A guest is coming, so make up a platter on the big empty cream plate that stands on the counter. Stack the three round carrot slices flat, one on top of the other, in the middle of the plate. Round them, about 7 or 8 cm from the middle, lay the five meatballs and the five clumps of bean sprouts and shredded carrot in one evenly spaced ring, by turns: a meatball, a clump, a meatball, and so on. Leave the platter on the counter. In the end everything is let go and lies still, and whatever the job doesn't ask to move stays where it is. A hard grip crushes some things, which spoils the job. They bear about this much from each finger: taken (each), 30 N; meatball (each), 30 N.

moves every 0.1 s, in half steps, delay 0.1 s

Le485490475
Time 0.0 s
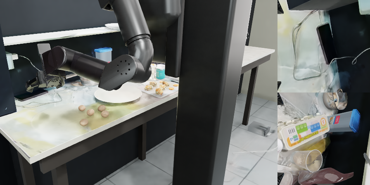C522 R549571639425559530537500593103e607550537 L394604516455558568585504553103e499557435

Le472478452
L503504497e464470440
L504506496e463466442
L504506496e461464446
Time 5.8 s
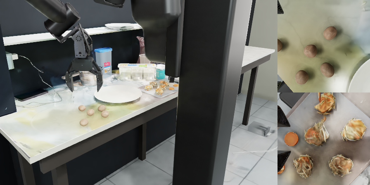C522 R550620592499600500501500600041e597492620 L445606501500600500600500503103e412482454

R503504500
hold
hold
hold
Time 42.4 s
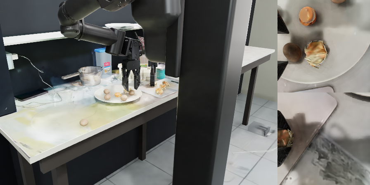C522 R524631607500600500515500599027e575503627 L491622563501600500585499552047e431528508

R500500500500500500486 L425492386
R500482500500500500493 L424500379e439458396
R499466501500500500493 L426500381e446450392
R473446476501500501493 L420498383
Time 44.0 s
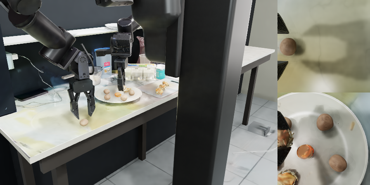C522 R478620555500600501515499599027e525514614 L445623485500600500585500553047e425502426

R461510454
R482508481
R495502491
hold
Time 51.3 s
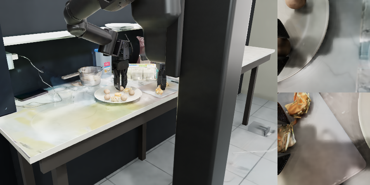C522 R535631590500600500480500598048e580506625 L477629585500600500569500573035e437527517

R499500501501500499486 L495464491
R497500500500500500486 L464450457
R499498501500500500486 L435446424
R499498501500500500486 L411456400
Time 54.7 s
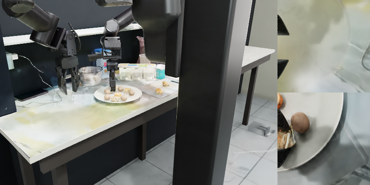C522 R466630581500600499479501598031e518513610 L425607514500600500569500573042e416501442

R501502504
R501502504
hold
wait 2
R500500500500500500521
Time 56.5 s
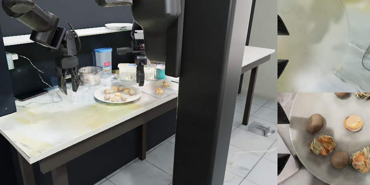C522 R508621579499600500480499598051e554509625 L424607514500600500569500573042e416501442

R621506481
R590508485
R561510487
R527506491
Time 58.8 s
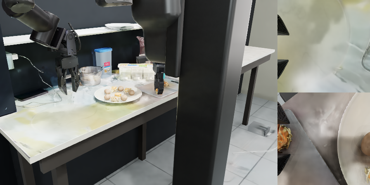C522 R530631574500600499480501598051e570514625 L424607514500600500569500573042e416501442

hold
R500500503503500500493
R500500503503500500493
R500500500500500500486
R500500500500500500486
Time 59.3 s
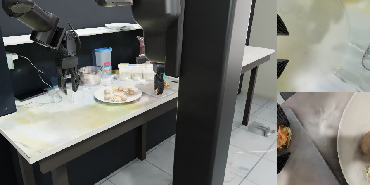C522 R530631575500600500480500598045e570514625 L424607514500600500569500573042e416501442

R500500503500500500486
R500500503500500500486
R500500503500500500486
R500500503500502500486
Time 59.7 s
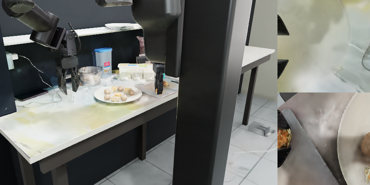C522 R530631574500600499480501598029e570514625 L424607514500600500569500573042e416501442

R500480503500502500486
R499460501500500500493
R457444483501480501493
R418440467501460501493
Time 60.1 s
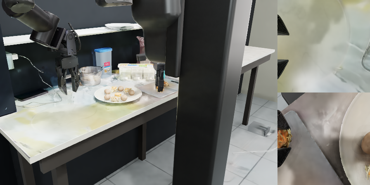C522 R531626574502600500478501598029e568512625 L424607514500600500569500573042e416501442

R376460451498444504490
R363486449500438506490
R365498445501438504490
R372500444501438501490
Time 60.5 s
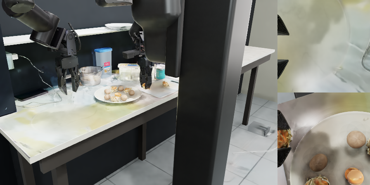C522 R509620565501600500443501582029e541511622 L424607514500600500569500573042e416501442

R404504461500456503490
R436506472500474503490
R475506488500488500490
R492500494
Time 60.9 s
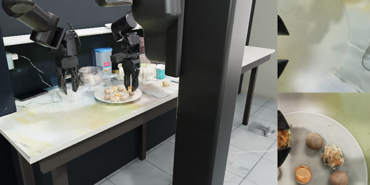C522 R492622558500600500422500563029e521510613 L424607514500600500569500573042e416501442

hold
hold
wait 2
R501512499
R501524499
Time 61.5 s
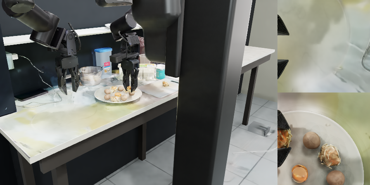C522 R491622558500600500422500562029e520510612 L424607514500600500569500573042e416501442

R504536496
R503540494
R504532496
R504520496e506526495
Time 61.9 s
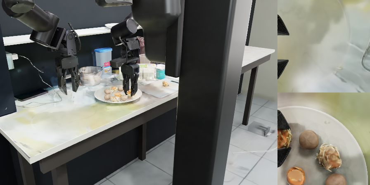C522 R491628558500600500422499562029e520513611 L424607514500600500569500573042e416501442

R502508496e507520496
R500502494
R497500497
hold
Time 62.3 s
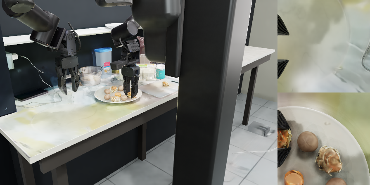C522 R492630557500600500422500562029e521516611 L424607514500600500569500573042e416501442

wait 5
R500498500500500500520
R500498500500500500520
R501480501500500500516
R501462501500500500506
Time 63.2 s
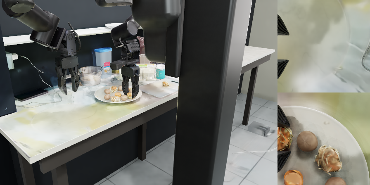C522 R492629557500600500422500562045e523516612 L424607514500600500569500573042e416501442

R528454534500532500500
R561452563500562500500
R587476589500580500500
R595492589500586500500
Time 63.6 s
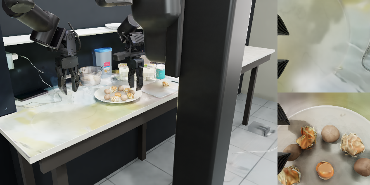C522 R500621566500600500443500582048e537513619 L424607514500600500569500573042e416501442

R607502592499590499500
R609502592499590499500
R611502594500590497500
R608502591500588497500
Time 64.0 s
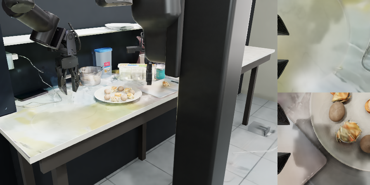C522 R519621586499600500505500600048e574509625 L424607514500600500569500573042e416501442

R604504586499586499500
R601506581499582499500
R577510560500560497500
R552512539500538497500
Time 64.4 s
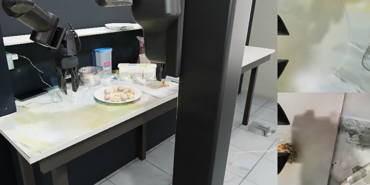C522 R538621603500600500559500580048e600502618 L424607514500600500569500573042e416501442

R521508514499518501500
R510504502
R503502497
R502502496
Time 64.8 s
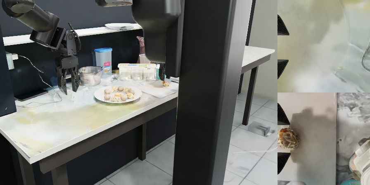C522 R543622607500600500569500572048e605500615 L424607514500600500569500573042e416501442

hold
hold
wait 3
R499512499
R499524499
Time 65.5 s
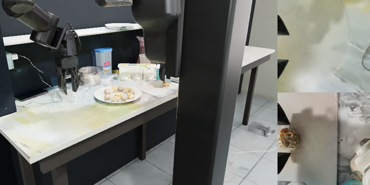C522 R543623607499600500569501572048e605501615 L424607514500600500569500573042e416501442

R501534499
R504540499
R504530499
R504518499
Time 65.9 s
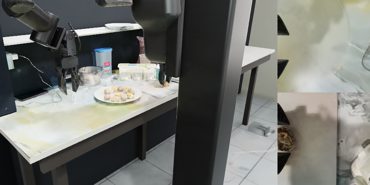C522 R543629606499600500569501572048e602503617 L424607514500600500569500573042e416501442

R500508500
hold
hold
hold
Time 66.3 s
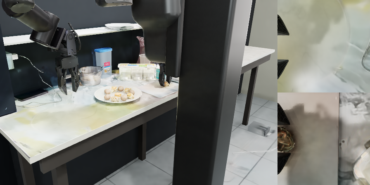C522 R543631606499600500569501572048e601504617 L424607514500600500569500573042e416501442

hold
R501500501501500499493
R501500501501500499493
R500500500499500499486
R499500499499500499486
R497498503500500500486
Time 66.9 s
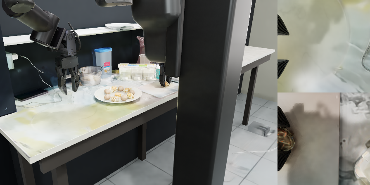C522 R543631606500600499569500572037e601504617 L424607514500600500569500573042e416501442

R499498501501500501486
R499498501500500500486
R500500500500500500486
R500482503500500500486
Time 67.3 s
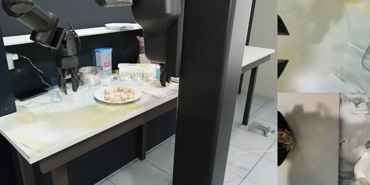C522 R543631606500600500569500572026e601504617 L424607514500600500569500573042e416501442

R499462501500500500493
R462446486501504501493
R426438467501508501493
R390460446500510503490
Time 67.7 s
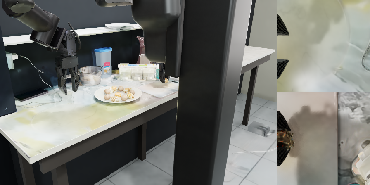C522 R540623604501600500571499570026e600503617 L424607514500600500569500573042e416501442

R375486438500510503490
R374498428499508501490
R377500428499510501490
R377500431499512501490
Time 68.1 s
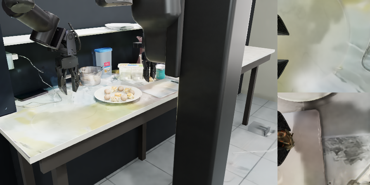C522 R515620593501600500577499563026e583510623 L424607514500600500569500573042e416501442

R377500431499512501490
R374500431499510501490
R375502433499510501490e368536477
R374500434500512503490e367528468
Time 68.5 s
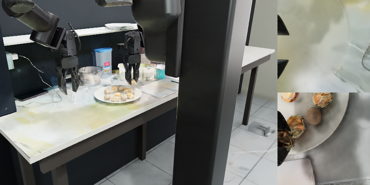C522 R491620579501600499583500556026e558520622 L424607514500600500569500573042e416501442

R377498437501512501490
R381502436500512500490
R382504437500512500490
R417508454500508500490
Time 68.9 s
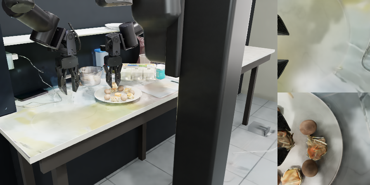C522 R466620567500600500588500548026e534526613 L424607514500600500569500573042e416501442

R446510468499506501490
R479510489e474496486
R493502495e486490497
hold
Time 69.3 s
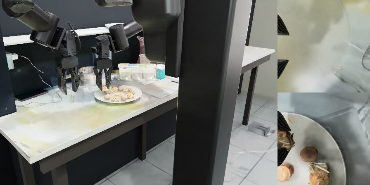C522 R457621562500600499590501544026e524528607 L424607514500600500569500573042e416501442

hold
hold
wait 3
R500514497
R500526497
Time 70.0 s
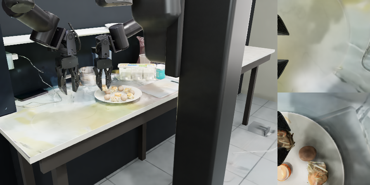C522 R456622562500600499590501544026e524527607 L424607514500600500569500573042e416501442

R503538500
R501544501
R503534500
R503522500
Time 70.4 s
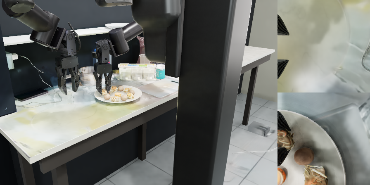C522 R456628562500600499590501544026e523529605 L424607514500600500569500573042e416501442

R500510500
R501504501
hold
hold
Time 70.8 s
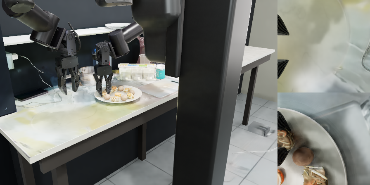C522 R457630562500600499590500544026e523530604 L424607514500600500569500573042e416501442

R501500501500498500514
R501500501500498500514
R500482503503500500511
R500462503
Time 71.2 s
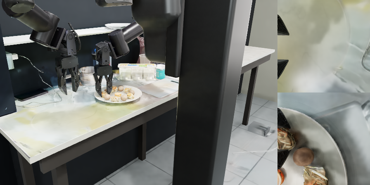C522 R457630561500600499589500545036e524530604 L424607514500600500569500573042e416501442

R522428485
R544402474
R567400455
R581408447
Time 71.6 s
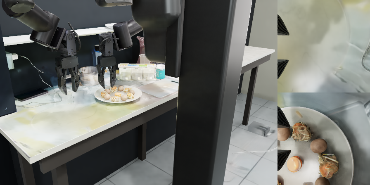C522 R464615558501600501590499544039e526526609 L424607514500600500569500573042e416501442

R593422439e502462523
R596432439e487456515
R570452460
R547470471
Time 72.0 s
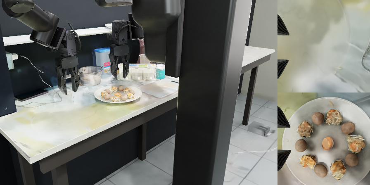C522 R481600547500600500590500544039e527520612 L424607514500600500569500573042e416501442

R522488485e487480501
R507496493e489480502
R499498501
hold
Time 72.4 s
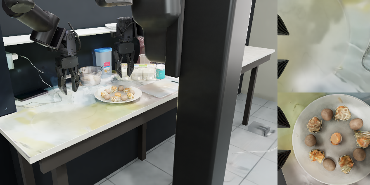C522 R485598544500600500590500544039e525518612 L424607514500600500569500573042e416501442

hold
hold
hold
hold
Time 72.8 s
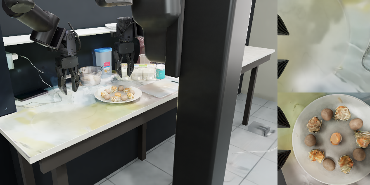C522 R485598544500600500590500545039e524518612 L424607514500600500569500573042e416501442

hold
hold
hold
hold
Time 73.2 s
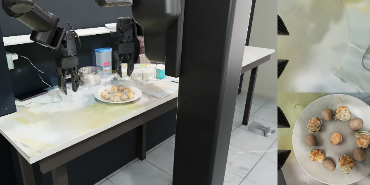C522 R485598544500600500589500545039e524517612 L424607514500600500569500573042e416501442

hold
hold
hold
hold
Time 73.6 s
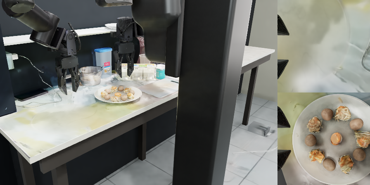C522 R485598544500600500589500545039e524517612 L424607514500600500569500573042e416501442

done
